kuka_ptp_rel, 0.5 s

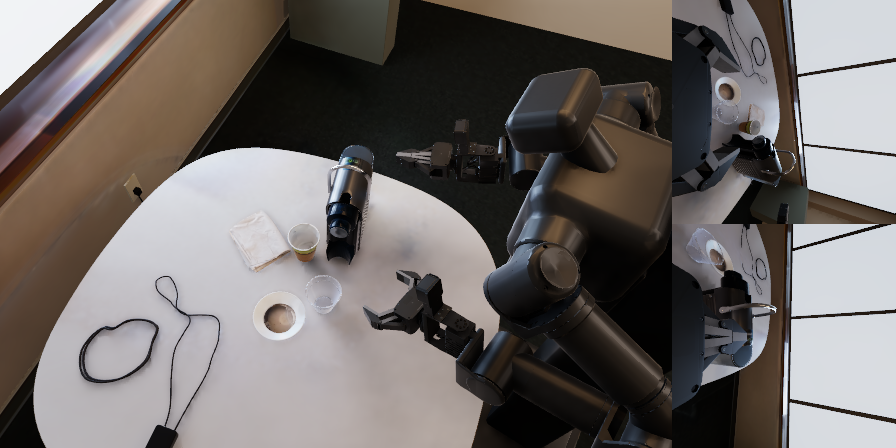R joints 33 -20 13 -139 -10 21 -6, 386 -123 304, 94 30 -18, 31 -95 0, 0. L joints 71 10 6 -149 7 1 -2, 254 232 301, 96 -13 -26, -14 -99 -2, 107. Camera 57 726 1333, 29 -47 -83, -84 -54 2

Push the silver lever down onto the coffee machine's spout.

R: PTP_REL {A1 -5.50, A2 -0.95, A3 2.88, A4 3.27, A5 -1.54, A6 0.14, A7 -1.38}
